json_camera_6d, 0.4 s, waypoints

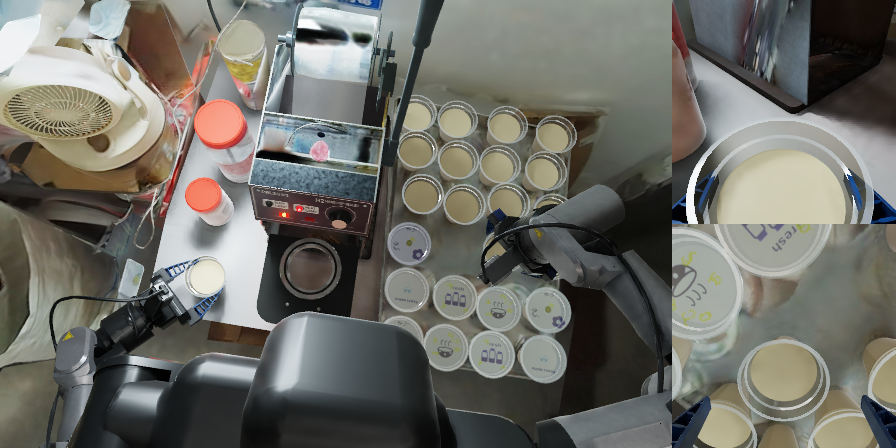R 352 55 975, 0 23 97, -63 -75 17, 100. L -289 118 1067, 75 -54 39, 63 75 -18, 80. Camera 1128, 0 -23 -97
{"right": {"position": [0.352, 0.055, 0.975], "rotation": [-0.773, 0.618, -0.147, -0.635, -0.753, 0.173], "gripper": 0.100}, "left": {"position": [-0.289, 0.118, 1.067], "rotation": [0.195, -0.376, -0.906, 0.635, 0.752, -0.176], "gripper": 0.080}}

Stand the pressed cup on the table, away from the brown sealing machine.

{"right": {"position": [0.353, 0.058, 0.985], "rotation": [-0.771, 0.620, -0.149, -0.637, -0.750, 0.177], "gripper": 0.101}, "left": {"position": [-0.289, 0.119, 1.068], "rotation": [0.197, -0.384, -0.902, 0.634, 0.752, -0.181], "gripper": 0.101}}
